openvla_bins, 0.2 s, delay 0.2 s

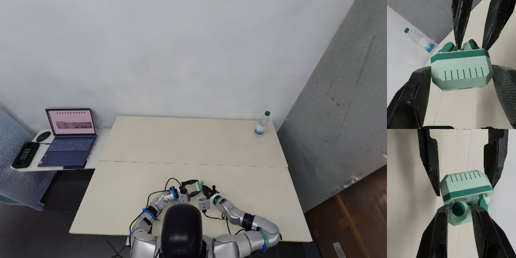R 53 315 942, -55 -22 81, -11 -94 -33, 19. L 21 305 957, 94 -24 25, 20 96 18, 54. Camera 1008, 2 -65 -76

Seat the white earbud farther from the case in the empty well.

128 128 128 128 128 127 96 128 128 128 128 128 128 41
